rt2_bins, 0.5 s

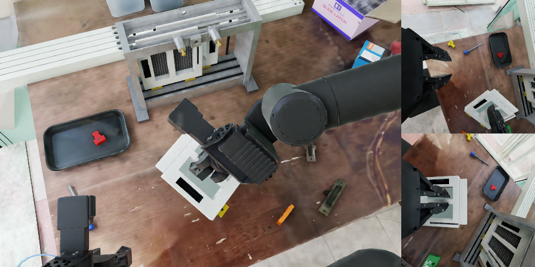R 407 -41 112, 36 19 -91, 54 -84 4, 16. L 277 190 133, 33 -9 -94, -26 -96 0, 43. Camera 155 50 783, 42 -15 -89, -34 -94 0

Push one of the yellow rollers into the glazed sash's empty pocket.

0 98 158 112 105 160 168 255 128 127 128 128 128 127 152
